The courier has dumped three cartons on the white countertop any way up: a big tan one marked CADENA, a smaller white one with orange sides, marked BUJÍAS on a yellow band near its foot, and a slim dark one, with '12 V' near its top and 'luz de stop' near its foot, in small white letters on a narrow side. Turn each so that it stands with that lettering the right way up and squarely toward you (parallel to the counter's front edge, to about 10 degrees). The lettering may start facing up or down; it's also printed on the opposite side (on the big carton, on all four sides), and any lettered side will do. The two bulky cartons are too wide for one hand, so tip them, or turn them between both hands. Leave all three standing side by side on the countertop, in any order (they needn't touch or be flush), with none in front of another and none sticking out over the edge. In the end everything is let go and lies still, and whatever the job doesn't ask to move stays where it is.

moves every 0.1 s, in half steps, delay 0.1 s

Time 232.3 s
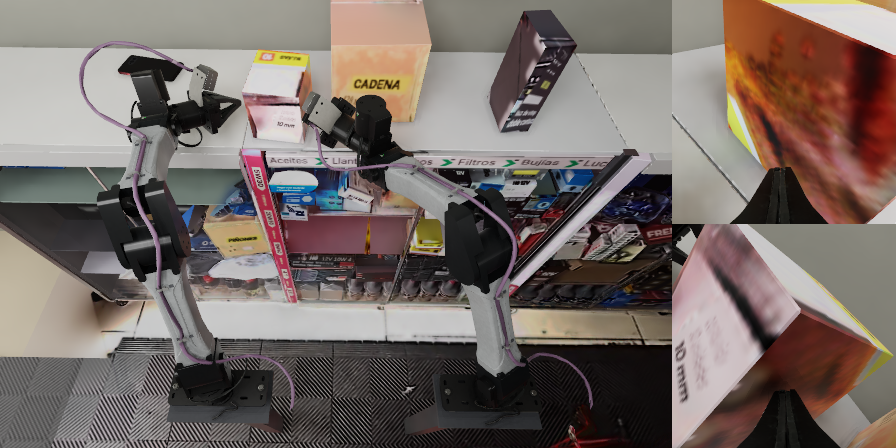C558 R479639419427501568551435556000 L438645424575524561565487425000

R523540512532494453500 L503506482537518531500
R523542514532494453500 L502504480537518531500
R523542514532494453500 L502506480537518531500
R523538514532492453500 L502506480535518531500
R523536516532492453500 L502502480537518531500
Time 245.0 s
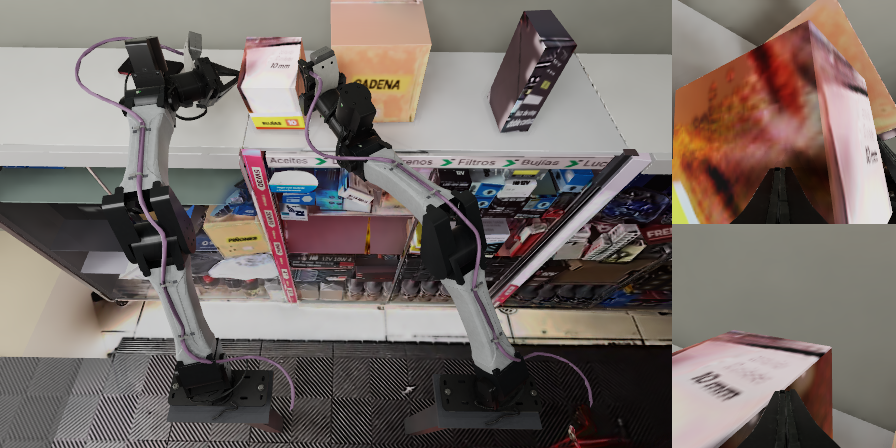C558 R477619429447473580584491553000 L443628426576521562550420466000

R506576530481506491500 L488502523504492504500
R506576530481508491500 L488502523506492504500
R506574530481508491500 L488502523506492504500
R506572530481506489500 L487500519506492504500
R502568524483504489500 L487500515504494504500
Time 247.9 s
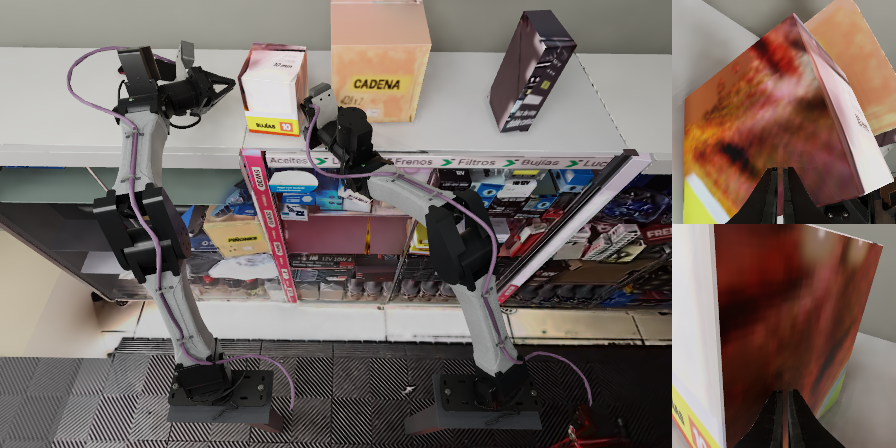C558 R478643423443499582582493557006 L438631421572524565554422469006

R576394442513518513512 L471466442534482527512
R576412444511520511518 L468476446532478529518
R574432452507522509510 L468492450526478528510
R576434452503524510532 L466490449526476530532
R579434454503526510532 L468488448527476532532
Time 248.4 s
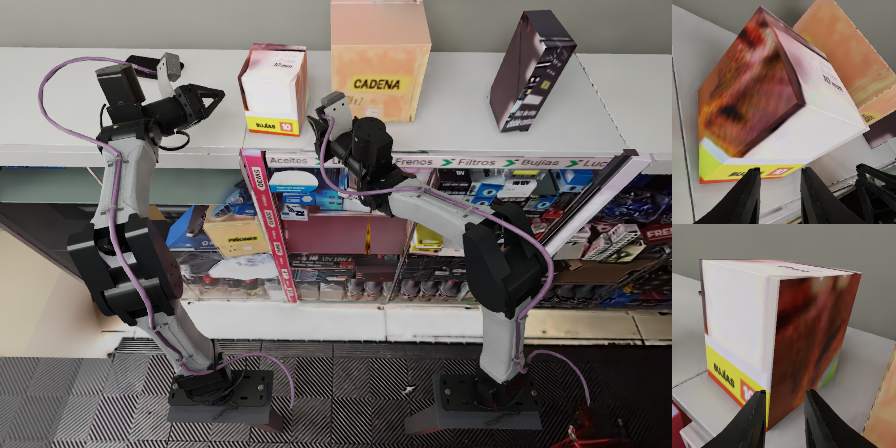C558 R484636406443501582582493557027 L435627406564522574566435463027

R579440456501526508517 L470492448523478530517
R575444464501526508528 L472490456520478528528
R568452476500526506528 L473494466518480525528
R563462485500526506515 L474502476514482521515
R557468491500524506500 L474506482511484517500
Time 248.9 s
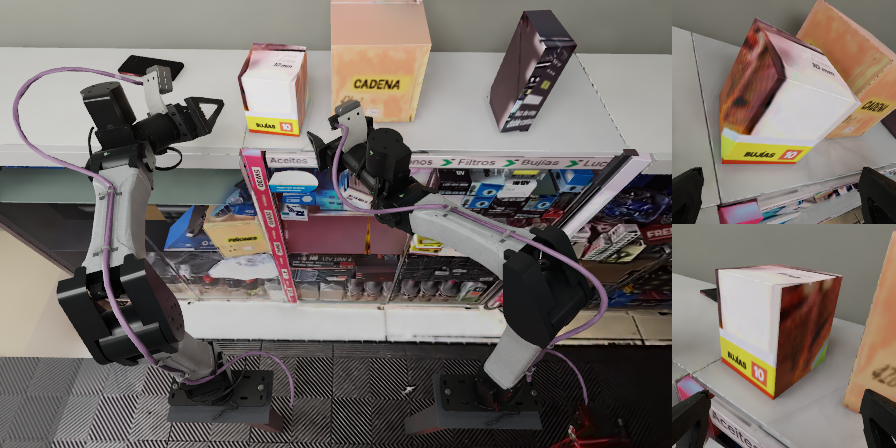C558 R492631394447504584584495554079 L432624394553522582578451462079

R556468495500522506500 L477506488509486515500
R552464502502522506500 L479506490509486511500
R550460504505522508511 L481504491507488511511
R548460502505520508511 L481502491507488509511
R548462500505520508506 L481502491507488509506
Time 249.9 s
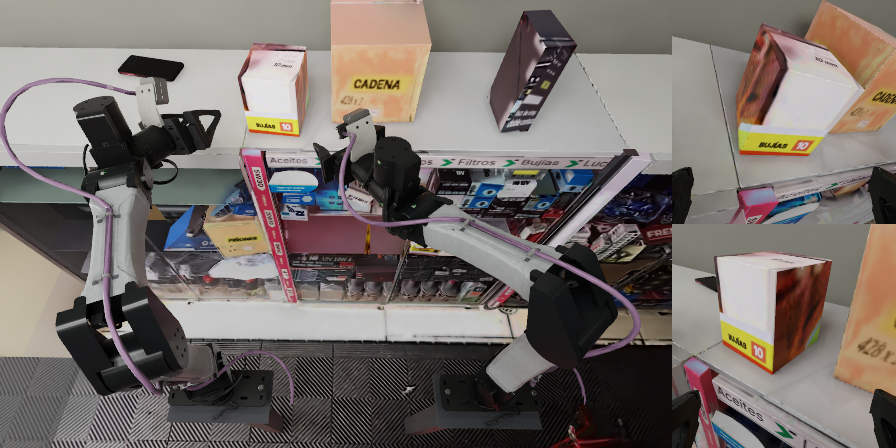C558 R496632388449509586586496551089 L430624389547522585584459464089

R539460517509518507500 L486506505502492504500
R539460517509518507500 L486506505502492504500
R533462515509516507500 L488504503502492502500
R525468512507512507500 L492502503502494502500
R517478511506508505500 L494498500
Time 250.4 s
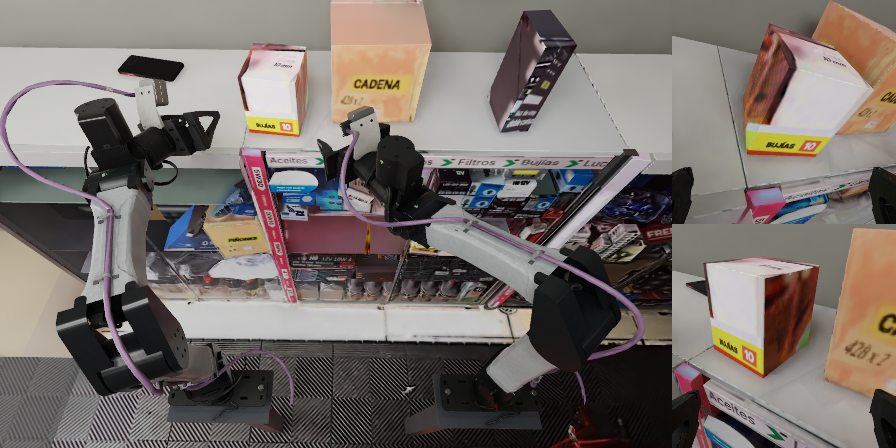C558 R498630388453508588588496547089 L429625389545522587585461466089

R507482507504504504500 L498496500
R502486504
R498488502
R498490500
R496490500
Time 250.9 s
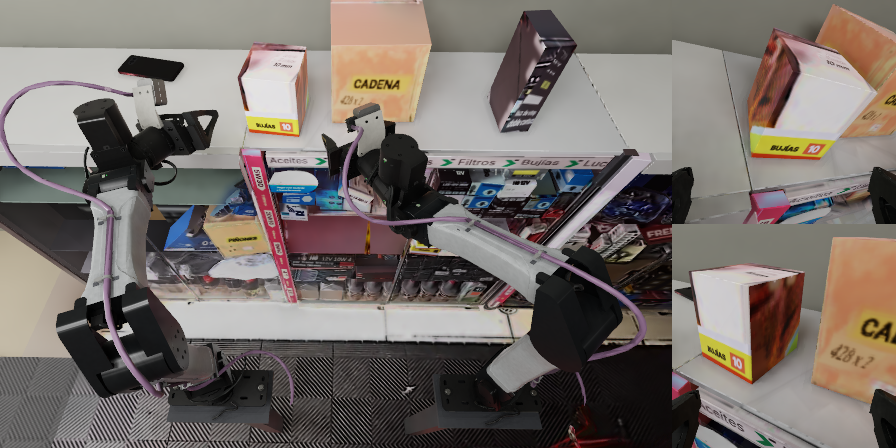C558 R500628390456506590590497544089 L428624390543521588586462467089

R496494500
R496496500
hold
R498504498
R498506498
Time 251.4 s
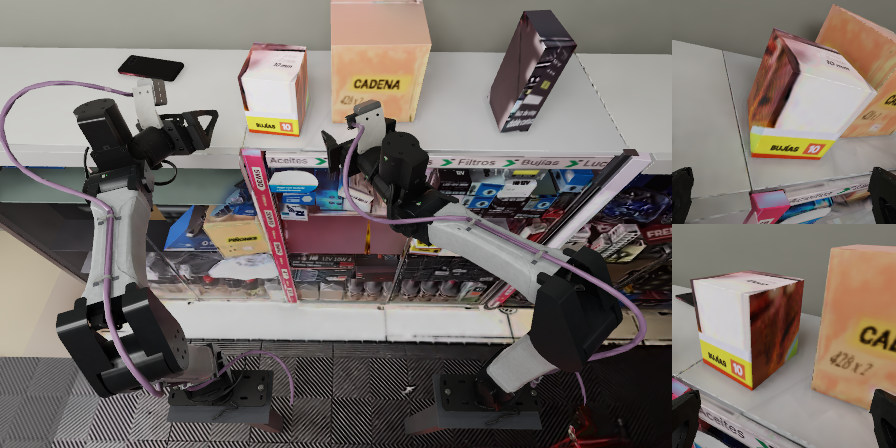C558 R500627390456504590590497544089 L428624390543521588586462467089

R498506498
R498506498
R498506500
R498506500
R498506500
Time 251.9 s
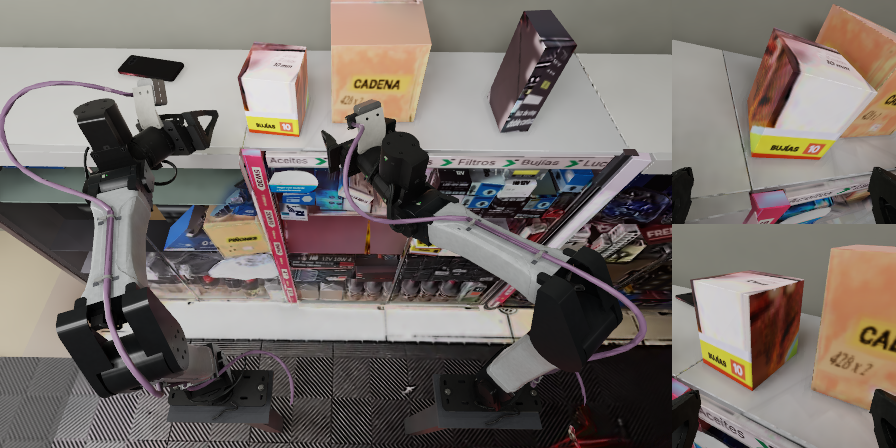C558 R500627390456504590590497544089 L428624390543521588586462467089

R500506500
R500506500
R500506500
R500506500
R500506500
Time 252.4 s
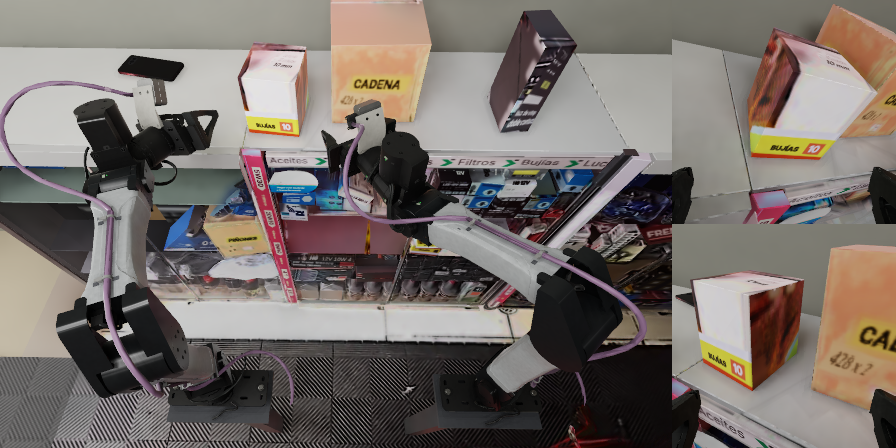C558 R500627390456504590590497544089 L428624390543521588586462467089

R500506500
R500506500
R500504500
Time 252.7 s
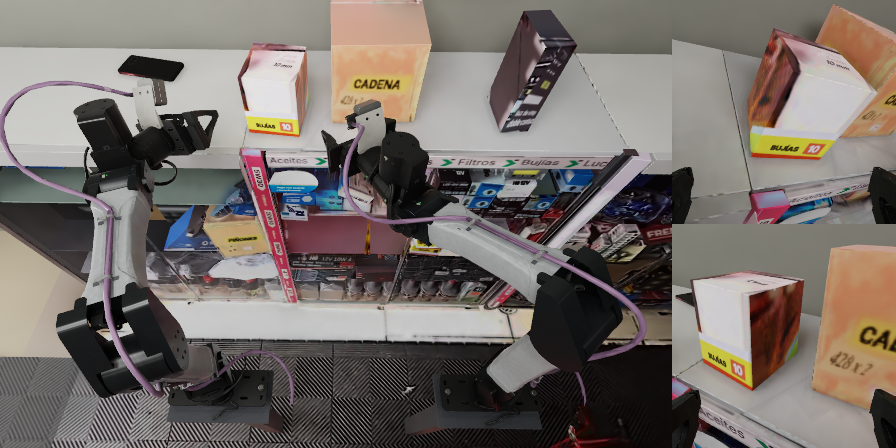C558 R500627390456504590590497544089 L428624390543521588586462467089

R500504500
R500506500
R500506500
R500504500
done
